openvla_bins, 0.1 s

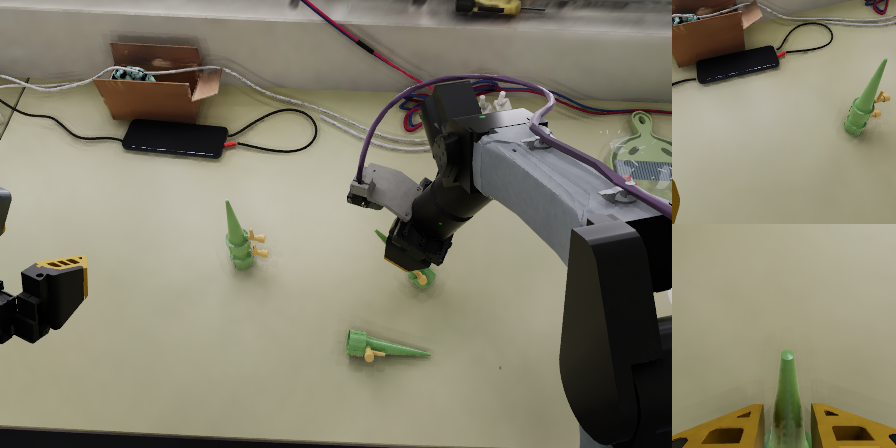R 80 30 739, -35 44 83, 39 -73 56, 16. L -288 22 560, 37 -42 83, 91 34 -23, 93. Camera 699, 0 -54 -84

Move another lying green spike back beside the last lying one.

124 125 128 136 117 140 2 128 128 128 128 128 128 255
